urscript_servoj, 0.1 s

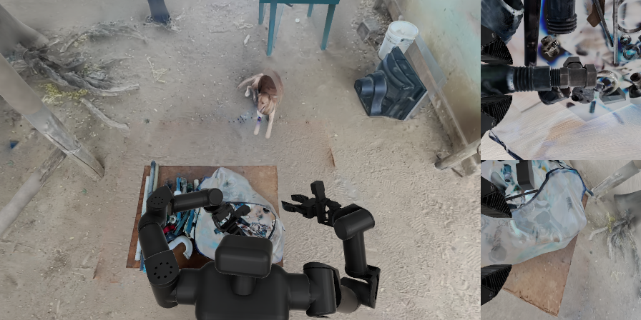R joints -4 -35 -19 -136 -61 89 17, 401 -189 256, 46 63 -63, 59 -74 -31, 59. L joints -71 30 -102 -88 128 65 13, 201 8 77, -54 -40 -74, -44 -62 65, 38. Camera -86 -3 1465, 50 3 -87, 4 -100 -1
servoj([-0.0690, -0.6183, -0.3314, -2.3672, -1.0603, 1.5518, 0.2999]) # right
rq_move(113) # right
servoj([-1.2378, 0.5201, -1.7730, -1.5349, 2.2329, 1.1366, 0.2207]) # left
rq_move(162) # left

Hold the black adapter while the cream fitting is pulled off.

servoj([-0.1022, -0.6090, -0.3152, -2.2640, -1.6532, 1.5376, -0.2737]) # right
rq_move(114) # right
servoj([-1.2060, 0.5718, -1.7162, -1.5480, 2.2011, 1.1476, 0.1698]) # left
rq_move(255) # left
